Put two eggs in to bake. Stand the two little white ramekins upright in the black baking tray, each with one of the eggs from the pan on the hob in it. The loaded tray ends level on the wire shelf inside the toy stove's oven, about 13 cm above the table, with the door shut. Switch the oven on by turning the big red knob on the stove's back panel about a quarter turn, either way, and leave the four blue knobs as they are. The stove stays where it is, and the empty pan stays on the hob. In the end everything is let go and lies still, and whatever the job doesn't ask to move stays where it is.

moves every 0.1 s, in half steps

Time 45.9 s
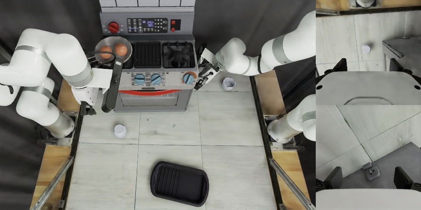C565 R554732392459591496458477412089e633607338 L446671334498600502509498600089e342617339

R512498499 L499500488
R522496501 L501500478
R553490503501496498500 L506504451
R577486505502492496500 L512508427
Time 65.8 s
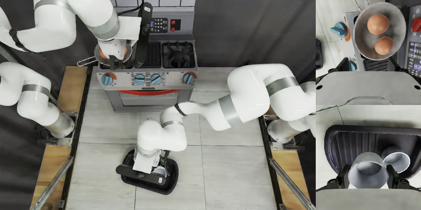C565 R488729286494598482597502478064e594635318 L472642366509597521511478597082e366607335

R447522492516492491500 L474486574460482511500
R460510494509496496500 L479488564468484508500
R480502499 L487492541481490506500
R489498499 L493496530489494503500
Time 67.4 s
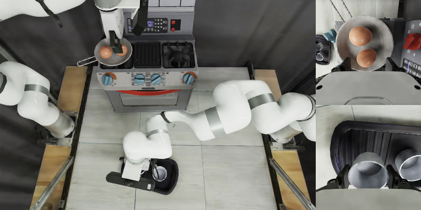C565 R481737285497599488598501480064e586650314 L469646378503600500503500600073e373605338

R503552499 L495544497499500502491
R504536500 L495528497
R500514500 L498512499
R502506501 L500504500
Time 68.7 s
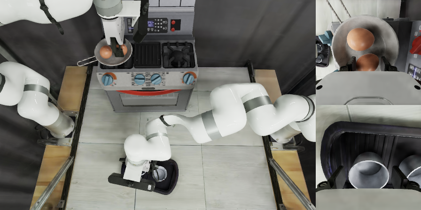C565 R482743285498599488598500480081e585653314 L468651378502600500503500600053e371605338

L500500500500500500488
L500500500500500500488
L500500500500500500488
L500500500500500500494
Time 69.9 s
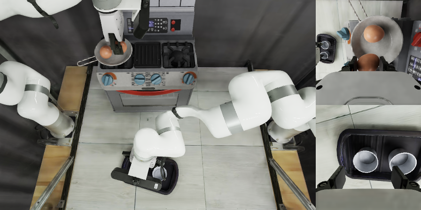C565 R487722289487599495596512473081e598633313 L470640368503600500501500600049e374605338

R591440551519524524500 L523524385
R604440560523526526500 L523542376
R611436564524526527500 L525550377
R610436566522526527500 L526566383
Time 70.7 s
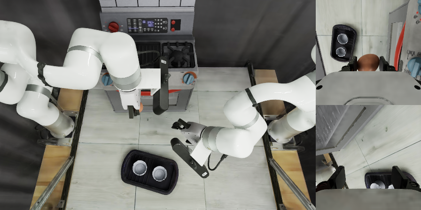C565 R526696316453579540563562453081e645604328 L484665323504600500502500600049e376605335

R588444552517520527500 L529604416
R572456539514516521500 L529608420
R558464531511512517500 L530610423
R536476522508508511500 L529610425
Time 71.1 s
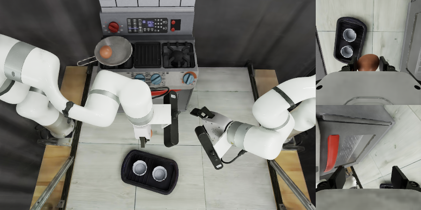C565 R540687324447566553547575453081e659604338 L492687307504600499502501600049e387605333

R524486510504504505500 L530612423
R511494506 L530610423
R504498502 L530610423
L530602427
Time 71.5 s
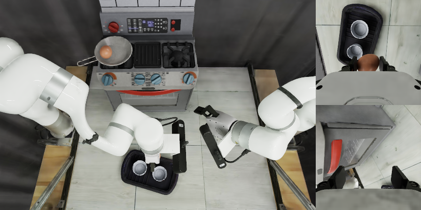C565 R542686325447565555545576454081e661604340 L499709291503600500502500600049e404608329

L528596431
L523576444
L517562455
L513540471
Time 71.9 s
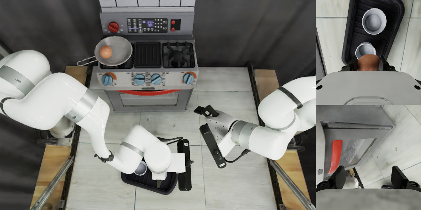C565 R542685325447565555545576454081e661604340 L504723280502600500503500600049e416613325

L507526483
L505510491
L502504496
hold
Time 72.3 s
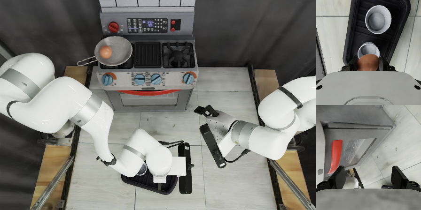C565 R542685325447565555545576454081e661604340 L505726279502600500503500600049e419615324

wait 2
L499510502501502503500
L499522502502508505500
L499542502502516510500
L499556502501518512500
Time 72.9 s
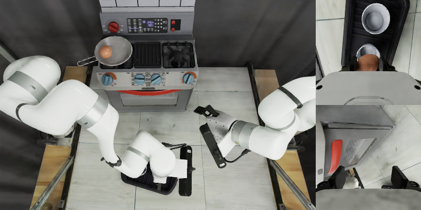C565 R542685325447565555545576454081e661604340 L505732279497600501511500599049e423617324

L500546500500510509500
L500530500
L501512498
L498504499
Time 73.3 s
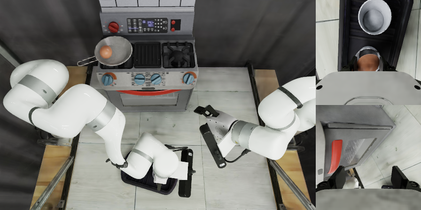C565 R542685325447565555545576454081e661604340 L505737279495600501514500599049e427620323

hold
hold
L500500500500500500518
L500500500500500500518
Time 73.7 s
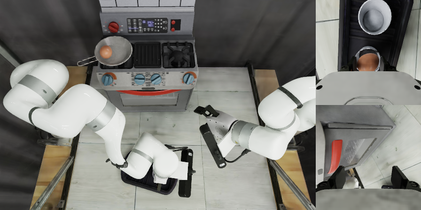C565 R542685325447565555545576454081e661604340 L505737279495600501514500599057e427620323

L500500500500500500513
hold
L500488500
L500478500
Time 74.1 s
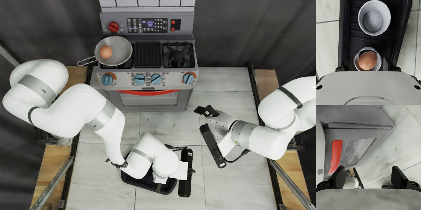C565 R542685325447565555545576454081e661604340 L504736279494600501514500599065e425619323

L498448504
L497426510
L487404534499496497500
L472396553499494497500
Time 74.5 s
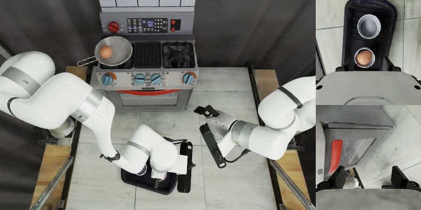C565 R542685325447565555545576454081e661604340 L501720284494600500513500599065e417613326

L465392565500492496500
L461394568499492497500
L463394569501492498500
L464394571501492498500
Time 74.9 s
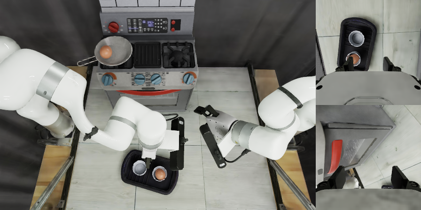C565 R542685325447565555545576454081e661604340 L492699298494600501508500600065e399606331

L466392568499492497500
L465394570500492496500
L465392570500492496500
L466392568499492497500
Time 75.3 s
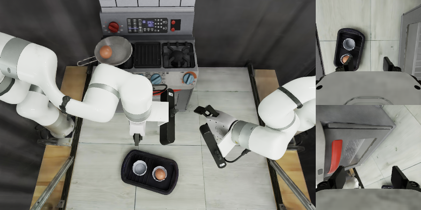C565 R542685325447565555545576454081e661604340 L484678312494600501503499600065e384605333

L465394574498490495500
L463400578498490495500
L458408587499492497500
L460414592499492497500
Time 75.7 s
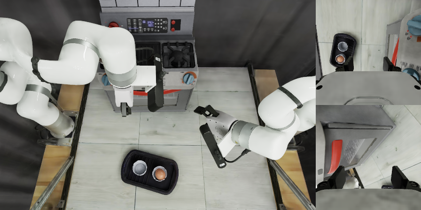C565 R542685325447565555545576454081e661604340 L475658329495600500497500600065e374605335

L457424597500490496500
L454432603500490496500
L451442608499490497500
L451450612499490497500
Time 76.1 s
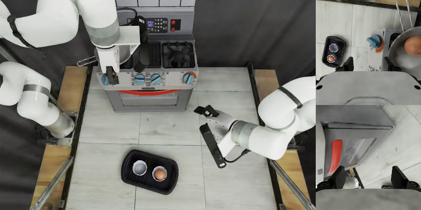C565 R542685325447565555545576454081e661604340 L464646351496600500492500600065e368606335

L454464607499490497500
L459474598499490497500
L466482581499492497500
L473488567499494497500
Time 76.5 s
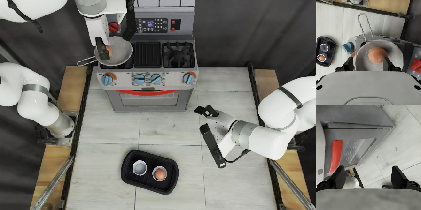C565 R542685325447565555545576454081e661604340 L456641370497600500487500599065e365607336

L481494544
L488496527
L496498512
L500498504
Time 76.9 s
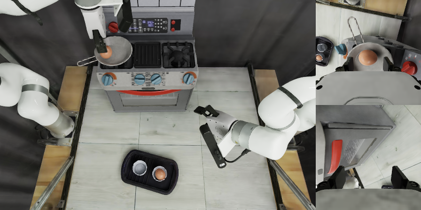C565 R542685325447565555545576454081e661604340 L454640375497600499485500599065e365607336

hold
hold
L500510500
L499520502
L497540501
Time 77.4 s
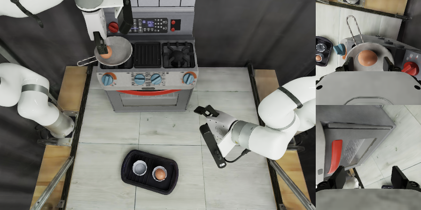C565 R542685325447565555545576454081e661604340 L455643375498600500486500599065e364607336

L497552501
L496544500
L496528500
L498512499
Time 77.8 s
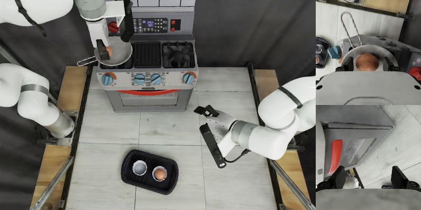C565 R542685325447565555545576454081e661604340 L454650375498600499486500599065e362608336

L498504499
hold
hold
L500500500500500500494
L500500500500500500494
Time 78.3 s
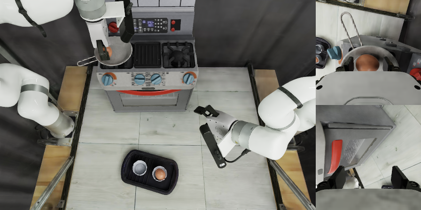C565 R542685325447565555545576454081e661604340 L454651375497600499486500599064e361608335

L500500500500500500488
L500500500500500500488
L500500500500500500488
L500500500500500500488
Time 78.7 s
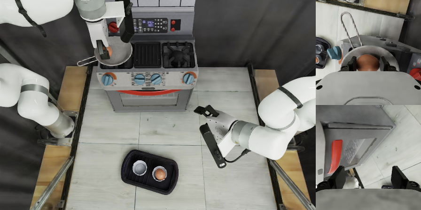C565 R542685325447565555545576454081e661604340 L454651375497600499486500599052e361608335

L500500500500500500488
L500500500500500500494
L500500500500500500494
L500490500500500500494
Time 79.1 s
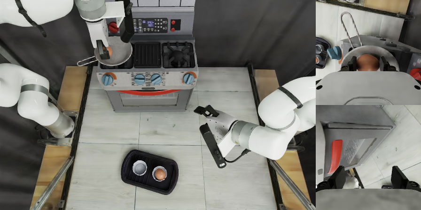C565 R542685325447565555545576454081e661604340 L454650375497600499486500599051e362608336

L500478500500500500504
L501454498
L503436495
L512448470502498496500
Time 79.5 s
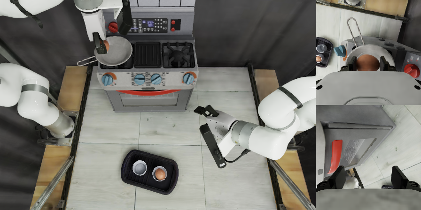C565 R542685325447565555545576454081e661604340 L454642373497600499484500599051e364607336

L517472448
L516502415502500496500
L519522397
L519542383502502496500
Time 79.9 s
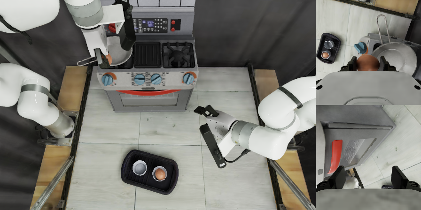C565 R542685325447565555545576454081e661604340 L458643356501600500482500598051e361608335

L521552384502500496500
L518566390502500496500
L521578398
L520590407501500498500
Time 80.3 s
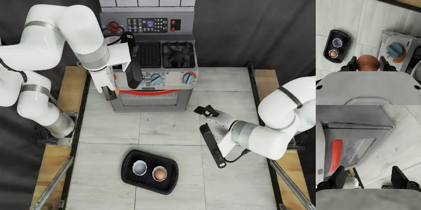C565 R542685325447565555545576454081e661604340 L464656333505600501480500598051e357609333

L522594412502498496500
L518602419
L519606422503500499500
L520608429503500499500
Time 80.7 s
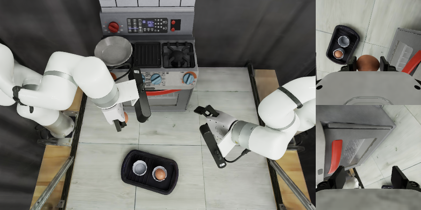C565 R542685325447565555545576454081e661604340 L470676317509600502477500597051e359608332

L520610429501500498500
L520612433501498498500
L518614432
L518614432502500501500
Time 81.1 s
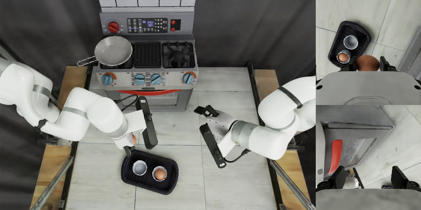C565 R542685325447565555545576454081e661604340 L476698302512599502475501597051e370606331

L521612432503498499500
L516604436503500499500
L513596441502502501500
L511580454502500501500
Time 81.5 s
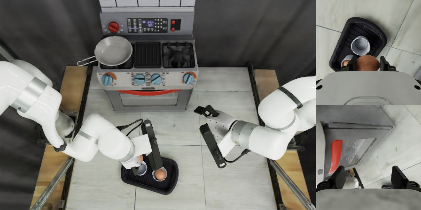C565 R542685325447565555545576454081e661604340 L481718290515599504474500596051e387605330

L508564459
L506540472500500500500
L502524483
L502510492
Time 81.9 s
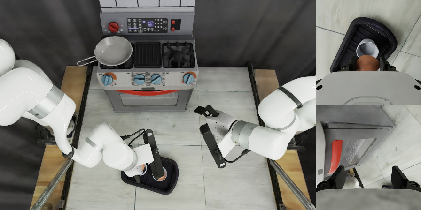C565 R542685325447565555545576454081e661604340 L482725286514599504473500596051e396606329

L500504496
hold
hold
L501510498
L499522497
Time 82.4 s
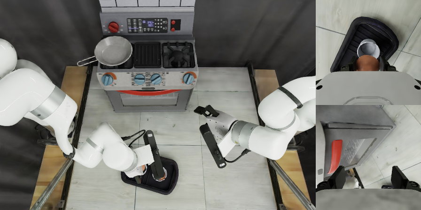C565 R542685325447565555545576454081e661604340 L483727285515599504473500596051e398606329

L496542498
L494556499
L492548502
L495532502
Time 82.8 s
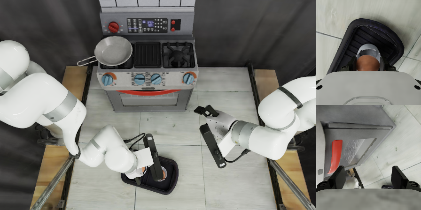C565 R542685325447565555545576454081e661604340 L482736285515599504473500596051e404608329

L499514502
L497506501
hold
hold
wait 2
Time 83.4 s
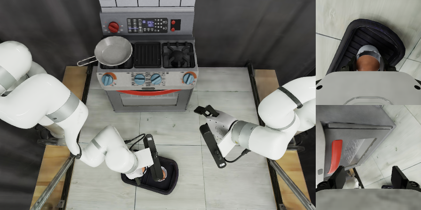C565 R542685325447565555545576454081e661604340 L482737285514599504473500596051e406608329

L500500500500500500514
L500500500500500500514
L500498500500500500510
hold
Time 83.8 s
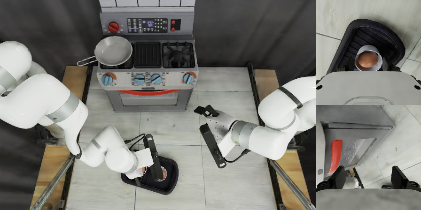C565 R542685325447565555545576454081e661604340 L482737285515599504473500596063e405608329

L500488500
L500480500
L502460496503502499500
L504446493504502500500
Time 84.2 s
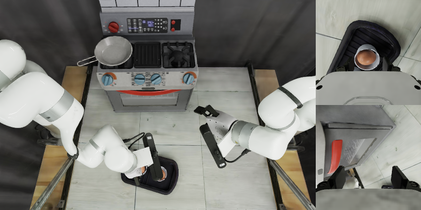C565 R542685325447565555545576454081e661604340 L481732285513599506474498596063e403607329

L510460481514506499500
L510484473525510500500
L507504456536516505500
L509512448545520506500
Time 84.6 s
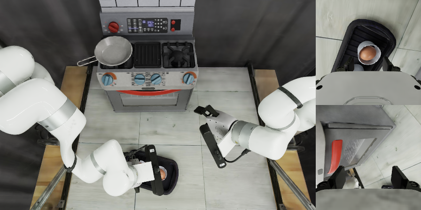C565 R542685325447565555545576454081e661604340 L482729281513595529482474595063e409611324

L512514436548522508500
L514516435553522508500
L516518432551522507500
L513520432550520509500
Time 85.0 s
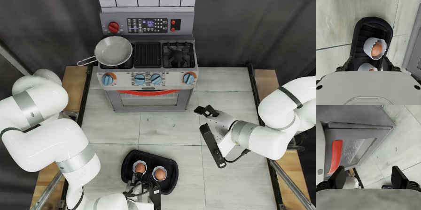C565 R542685325447565555545576454081e661604340 L484731270516576563500437577063e426626307

L514518440548518508500
L514516444543516505500
L512514456534512505500
L510514464528510503500
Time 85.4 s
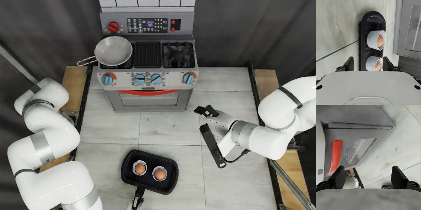C565 R542685325447565555545576454081e661604340 L486734260522555581512416554063e429645288

L509506480518506500500
L503506486509502500500
L504500493
hold
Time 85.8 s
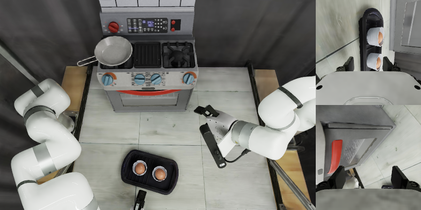C565 R542685325447565555545576454081e661604340 L486735257523549584513413548063e428652283

hold
hold
hold
L500500500500500500465
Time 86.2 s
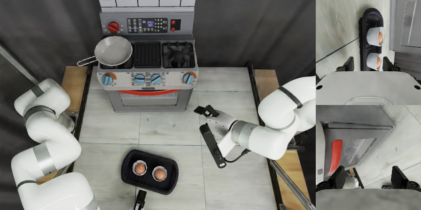C565 R542685325447565555545576454081e661604340 L486735257523549584513413548059e428652283

L500500500500500500465
L501506507500500500474
L502514513500500500492
L507524524
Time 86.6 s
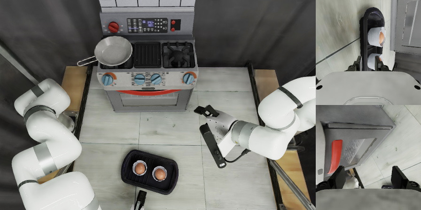C565 R542685325447565555545576454081e661604340 L487737259524550583513413548029e429652283

L510532532
L508530536
L507524533
L505516525
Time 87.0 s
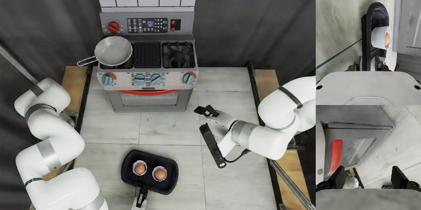C565 R542685325447565555545576454081e661604340 L489742265523550584513413548029e431651286

L503510520
L502504510
hold
hold
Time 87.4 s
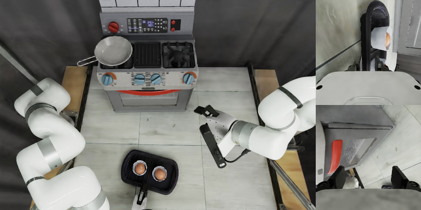C565 R542685325447565555545576454081e661604340 L489743267523550584513413548029e431651286

hold
R500500500500500500464 L500500500500500500471
R500500500500500500464 L500500500500500500471
R500500500500500500473 L500500500500500500482
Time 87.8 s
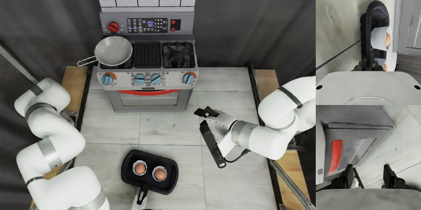C565 R542685325447565555545576454051e661604340 L489743267523549584513413548009e431651286

R500500500500500500490 L500500500500500500492
L500500500500500500492
L500500500500500500492
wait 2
R491500504504504505500 L500492500
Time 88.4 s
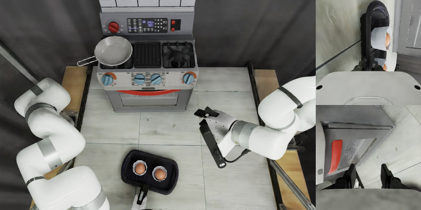C565 R542685326447564556544577454046e660604339 L489743267523549584513413548009e431650287

R482498508508506506500 L500484500
R459500517516512508500 L496464498503500499492
R440498527524518515500 L490448497
R419500534534522518500 L464438490501494498492
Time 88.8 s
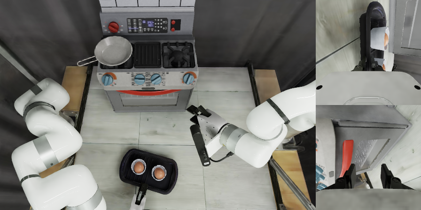C565 R532684331448550569531587461046e649604329 L487736267522548585512412546009e429647287

R404500539539528521500 L441432487501490498492
R393502543542530523500 L425430478500490500492
R389502543544530524500 L416426478500488500492
R406506549534524518500 L416426478498488499492
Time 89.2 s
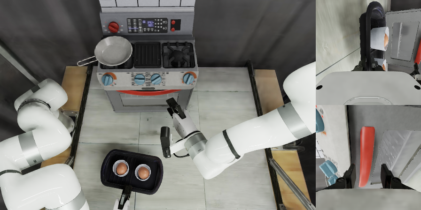C565 R512683340459518590509598484046e624612311 L470721264514547587508412547009e423639287

R421508555525518513500 L416424478498488499492
R449504561513510509500 L420426480498488499492
R470508556 L423430479498488499492
R487502541 L434438483498488499492
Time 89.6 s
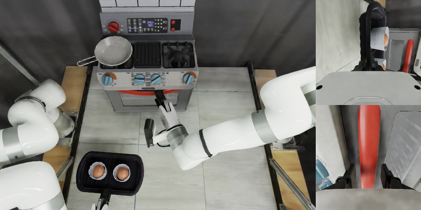C565 R502684351464509593503600492046e613620306 L453707261505547588503412547009e417634288

R492500528 L442448485498490499492
R494502511 L454458489500494500492
R499502506 L463466489500496500492
L477476492
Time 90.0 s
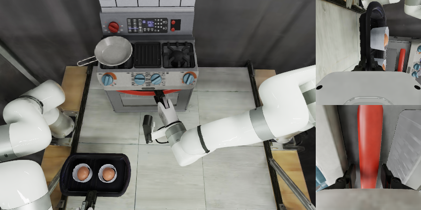C565 R502684353464509593503600492046e612620307 L444699259501547588501412547009e414631288

L487484495498498499492
L492492498
L498496499
hold
